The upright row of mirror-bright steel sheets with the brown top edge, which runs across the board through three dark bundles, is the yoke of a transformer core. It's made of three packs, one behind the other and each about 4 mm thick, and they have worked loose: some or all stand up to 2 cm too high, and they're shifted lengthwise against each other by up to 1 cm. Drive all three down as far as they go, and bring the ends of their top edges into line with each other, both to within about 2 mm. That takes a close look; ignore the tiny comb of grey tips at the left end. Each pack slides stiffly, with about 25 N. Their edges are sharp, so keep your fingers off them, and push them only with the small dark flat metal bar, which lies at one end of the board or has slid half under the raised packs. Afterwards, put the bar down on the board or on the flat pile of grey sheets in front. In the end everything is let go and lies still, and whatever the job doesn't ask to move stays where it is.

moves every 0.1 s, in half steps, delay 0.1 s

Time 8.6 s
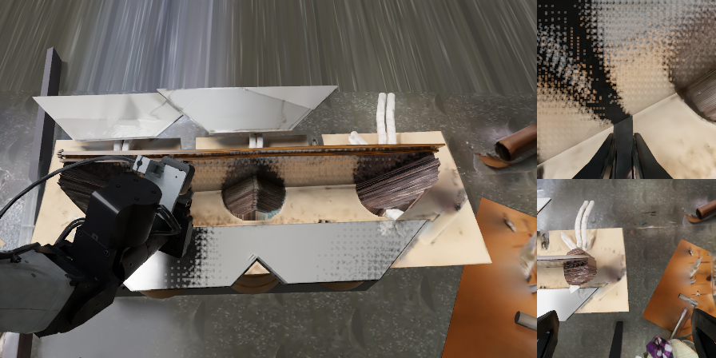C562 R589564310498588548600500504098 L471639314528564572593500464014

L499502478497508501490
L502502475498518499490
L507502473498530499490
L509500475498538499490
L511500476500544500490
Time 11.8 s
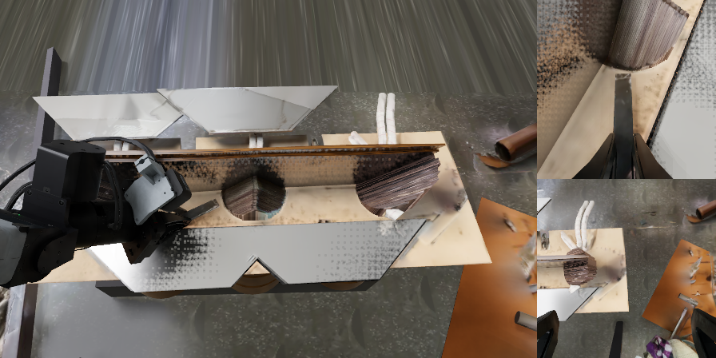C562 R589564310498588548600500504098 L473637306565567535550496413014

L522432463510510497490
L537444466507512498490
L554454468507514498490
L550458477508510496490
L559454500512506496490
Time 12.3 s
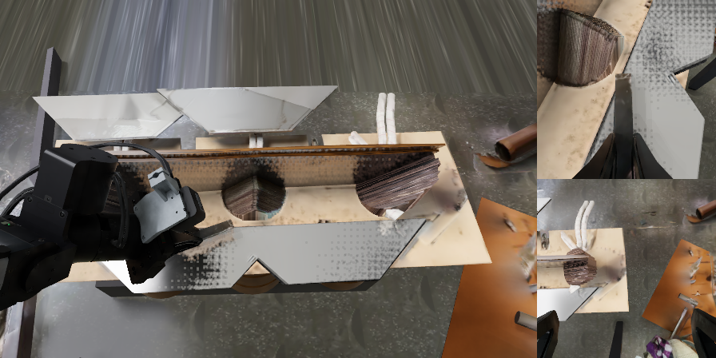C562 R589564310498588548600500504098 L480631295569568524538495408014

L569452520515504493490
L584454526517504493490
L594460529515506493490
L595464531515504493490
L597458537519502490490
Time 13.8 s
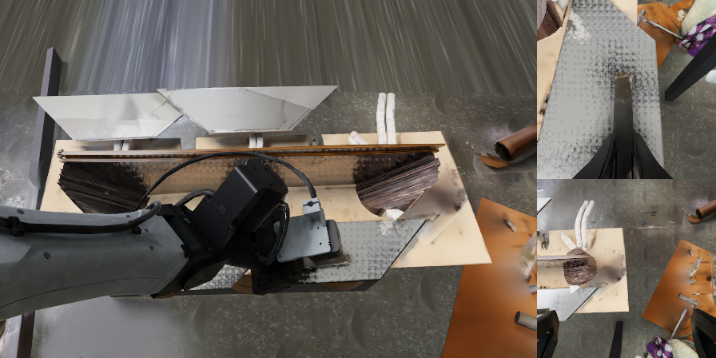C562 R589564310498588548600500504098 L522637290573568505511496401014

L513506528508488494490
R484520492494500500500 L510506525508488496490
R469540487487500500500 L505504521504488499490
R457558478484500498500 L502504520504488501537
R456558476484502498500 L500506517501488503537
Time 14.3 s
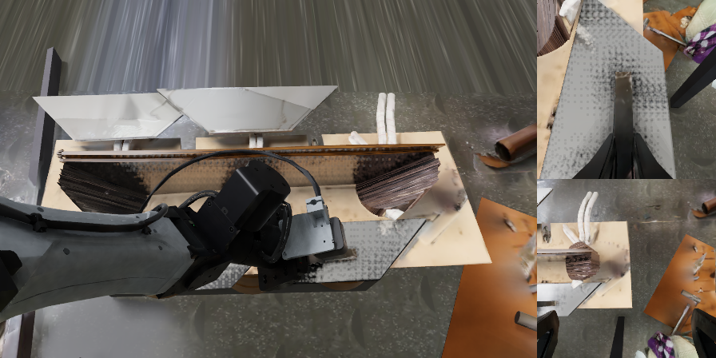C562 R586569309496591542600501507098 L524637291576565508511498401019

R458550475489506496500 L500506519501488503526
R460546475491508497500 L498506518501486503500
R460548475491510497500 L492482516501488503500
R461550478489510496500 L485460512501490503500
R463550478489510496500 L471442509501486504500
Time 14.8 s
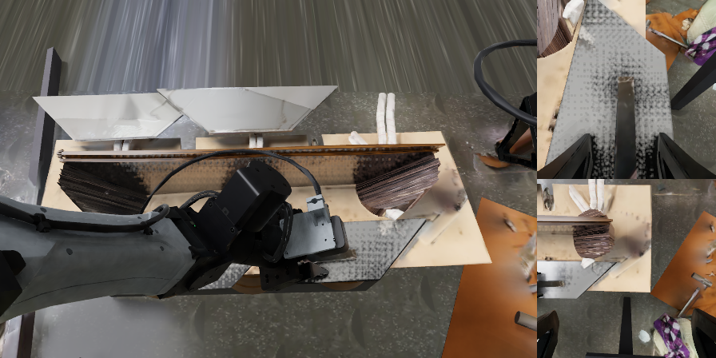C562 R575582304496596529599501510098 L525637292576564509513498401049

R461552478489510496500 L460424505501482504500
R461554480486510497500 L442414501498472506511
R458556481486510497500 L432408501498464506511
R457558485484510497500 L421414502497456508513
R456564487482510496500 L414422504497452509509
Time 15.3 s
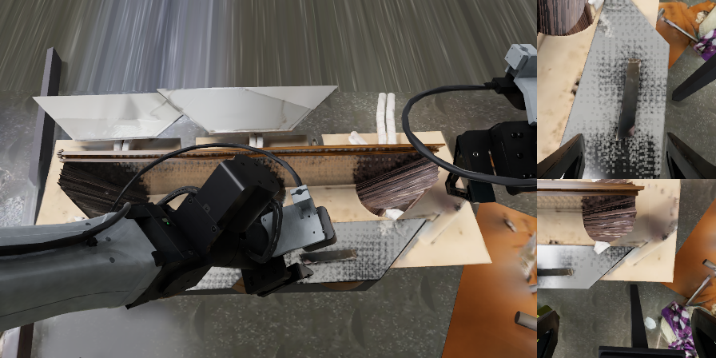C562 R565592299497598519599501510098 L516629291568571517527496404062

R459560490485508495500 L408430502496450511512
R464554489489506494500 L406434501494448511508
R465548492493506495500 L406436501494446511512
R467548492493504495500 L404436500493446513509
R467550492493504495500 L400440501493446513512
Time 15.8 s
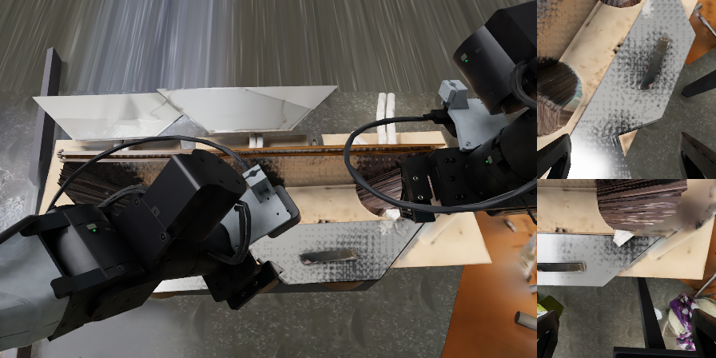C562 R555603297497599511599501511098 L500620289553579531554496416081

R467550492493504495500 L399438503495446513508
R465548492493504495500 L403434510499446510511
R464548494495504496500 L406428514499448508508
R464546494493502495500 L405430515501450504500
R467544492493502495500 L402432514499452502500
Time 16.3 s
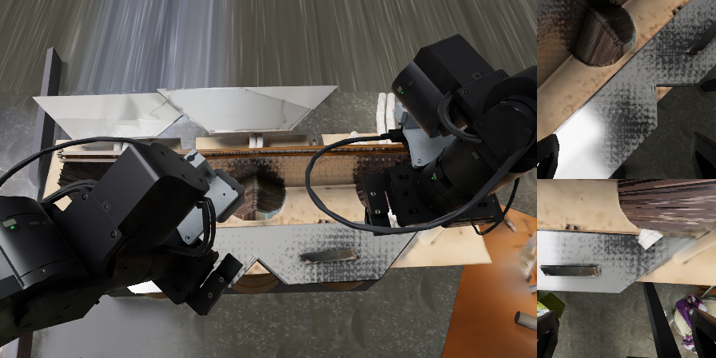C562 R547611296498600507599501513098 L482615289531587537578499437098

R475536493495504496500 L419440512501460498500
R477534492495504496500 L421444513501462496500
R475536491493504495500 L419448514502464494500
R478536490493502495500 L427448515504468495500
R476538489491502495500 L426446516506468496500
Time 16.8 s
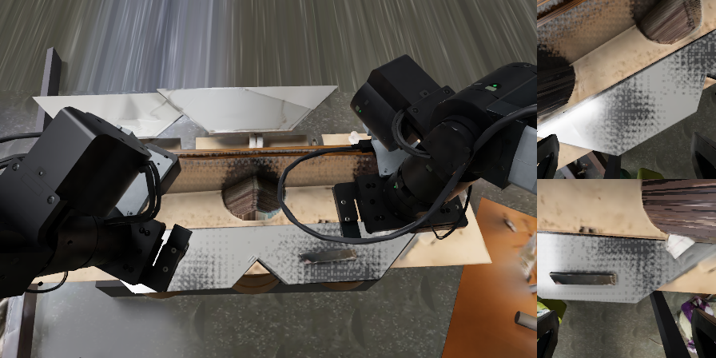C562 R540617296498600506599501515098 L465611290516591538592500461098

R474538489493502495500 L426446518506466496500
R477536488491502495500 L430450518506470496500
R475536487492502497500 L426450516506468496500
R477532488492502497500 L430450513508470496500
R477530488492502497500 L431450514508472496500
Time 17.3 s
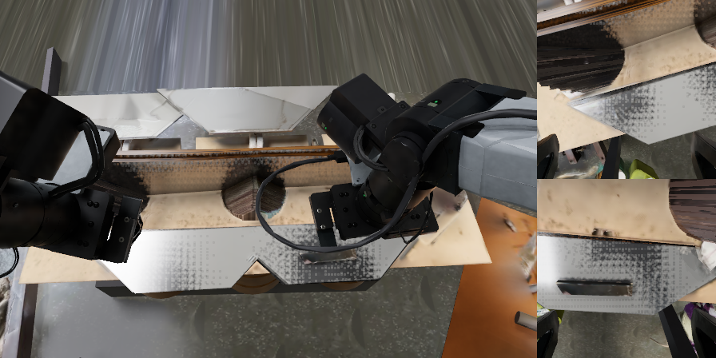C562 R535623296499600504599500516098 L451609293506593535598500482098

R485524488492502497500 L456454510510482495500
R487522489492502497500 L465454509510486495500
R486518491494502498500 L469456508510488495500
R485518488492502497500 L466456511510486495500
R485516488492502497500 L473460510510490495500
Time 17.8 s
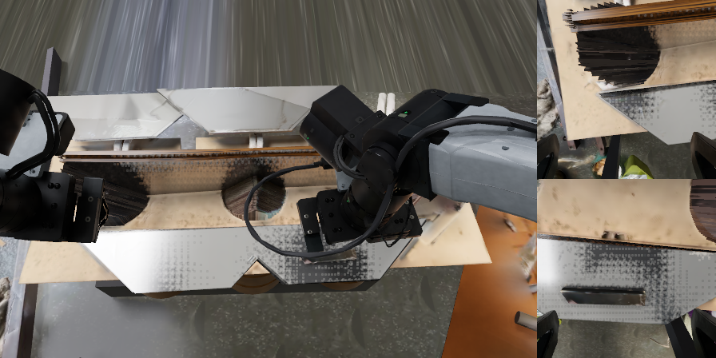C562 R532627296500600503598499518098 L441607295500594533600501497098

R486512491494504498500 L478464507510492497500
R488508492 L483466507510494497500
R487506493 L482466509510494497500
R487508493496502501500 L481466510510494497500
R487510493494502500500 L481466510510494497500
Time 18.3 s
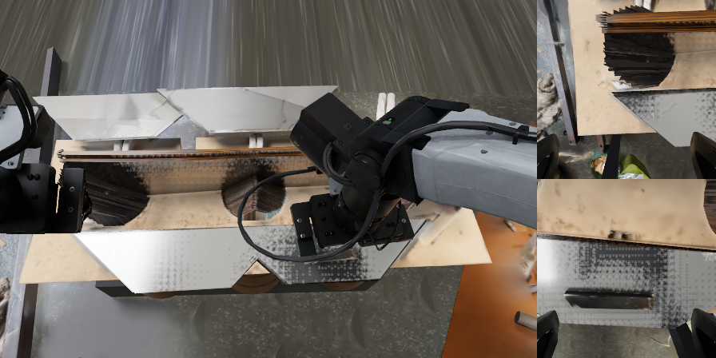C562 R530629295501600502598499517098 L436606295498595532600501503098

R490508492494502500500 L488468509510498497500
R490504492494502500500 L495470507510500497500
R492500493 L500472506510502497500
R492500493 L499472508510502497500
R492500493 L499470508511502498500
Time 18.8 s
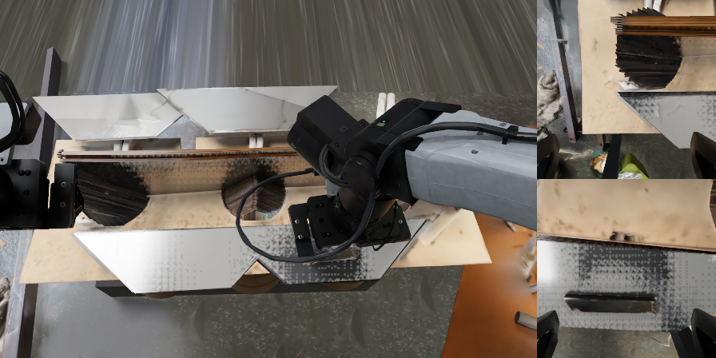C562 R530630295501600501598499518098 L435606295497595532600501506098

R492500493 L499470508511502498500
R494500492 L500474506510502497500
R498498493 L501478503510502497500
R503498492 L502484501507502498500
R505500493 L503490499
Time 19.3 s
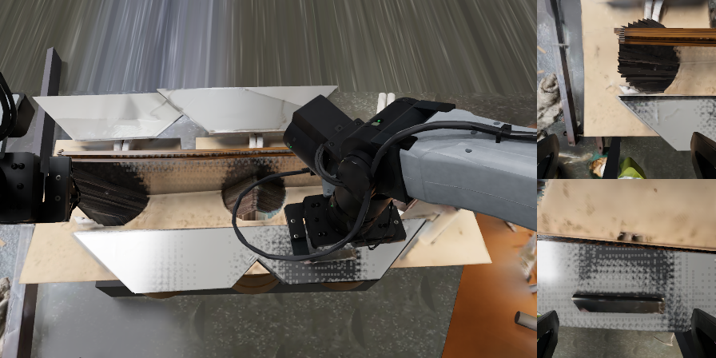C562 R528630295500600500599500517098 L434603296497594535600501507098

R506502494
R506502494
R504500495
hold
hold
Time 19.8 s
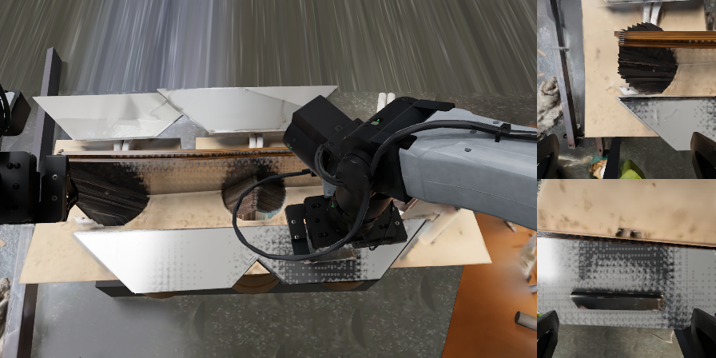C562 R529630294501600499599499517098 L434602296497593536600500506098

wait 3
R499506497502502501500
R496512494503504503500
R494518492505506504500
R497522490507506505500
R496522492508508507500
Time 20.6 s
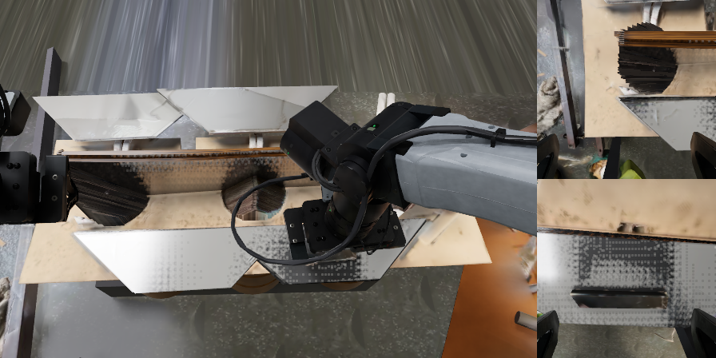C562 R528631293501600499599499515098 L434602296497593536600500506098

R492518497510508508500
R491510501511506510500
R490502505509504510500
R493498508510504508500
R495494509510502508500
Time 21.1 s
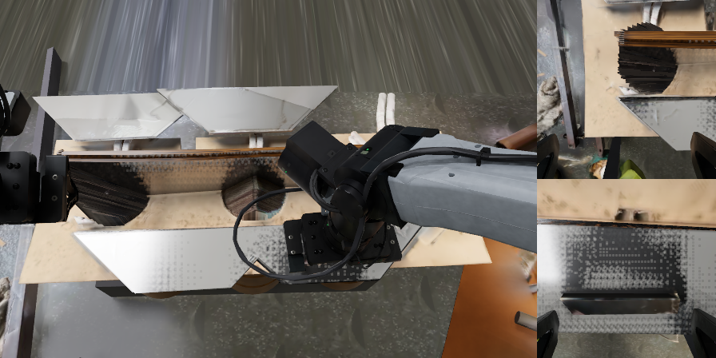C562 R528635291501600499599499512098 L434602296497593536600500506098

R495494507508502507500
R498494506508500507500
R498492506507500505500
R498492506505500504500
R498496506
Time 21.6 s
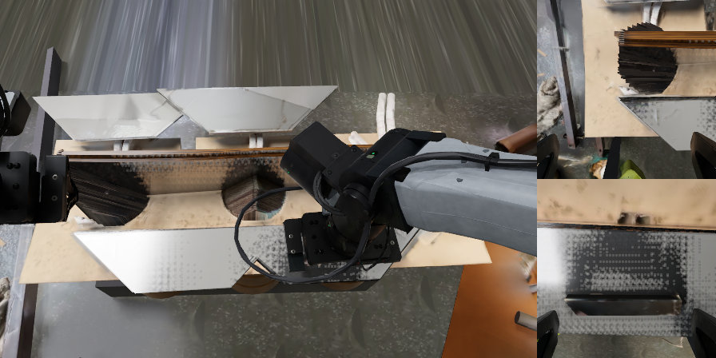C562 R527634291498600502599502512098 L434602296497593536600500506098

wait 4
R502506501499502497500
R502512501497502497500
R502518501495502496500
R502524501494502494500
R503524499494502494500
R503530499492502493500
